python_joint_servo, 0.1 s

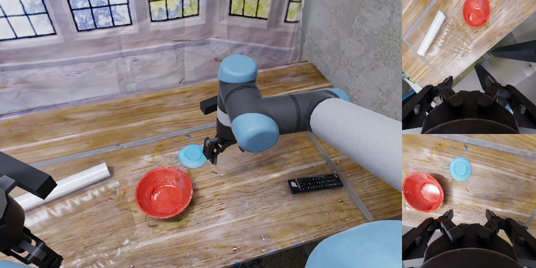R joints -186 -80 109 -119 -90 -18, 528 -172 151, -1 0 -100, 20 -98 0, 85. L joints -205 -118 115 -88 -89 17, 328 248 317, 1 1 -100, -67 -75 -1, 85. Camera 110 30 793, 61 -18 -77, -29 -96 0
right.servo_j([-3.250, -1.390, 1.899, -2.072, -1.569, -0.313])
right.gripper.move(0.085)
left.servo_j([-3.581, -2.051, 2.015, -1.541, -1.561, 0.292])
left.gripper.move(0.085)

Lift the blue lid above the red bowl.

right.servo_j([-3.200, -1.204, 1.789, -2.148, -1.570, -0.548])
